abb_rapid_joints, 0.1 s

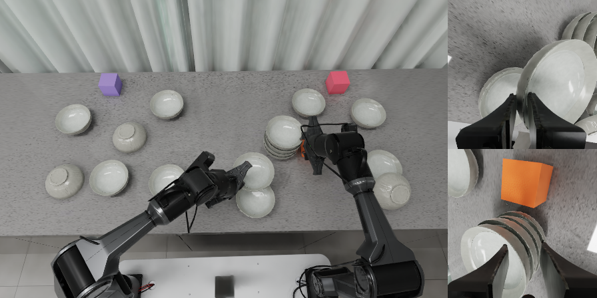R joints 8 83 -77 2 61 90, 359 -248 130, 44 5 -90, -89 -10 -44, 31. L joints -53 91 -82 -2 52 -92, 249 -45 126, 32 -44 -84, 50 -68 54, 11. Camera 0 5 850, 44 -2 -90, -3 -100 0
T_ROB_R: MoveAbsJ [8.2,82.6,-77.1,1.7,61.4,90.0], vmax, fine, tool0;
T_ROB_R: g_MoveTo 30.7;
T_ROB_L: MoveAbsJ [-53.3,90.7,-82.3,-1.7,51.6,-92.5], vmax, fine, tool0;
T_ROB_L: g_MoveTo 10.9;

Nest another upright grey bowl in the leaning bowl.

T_ROB_R: MoveAbsJ [-1.8,88.2,-83.1,3.0,57.5,88.7], vmax, fine, tool0;
T_ROB_R: g_MoveTo 31.7;
T_ROB_L: MoveAbsJ [-59.5,87.6,-75.2,-0.6,49.1,-93.6], vmax, fine, tool0;
T_ROB_L: g_MoveTo 0.0;
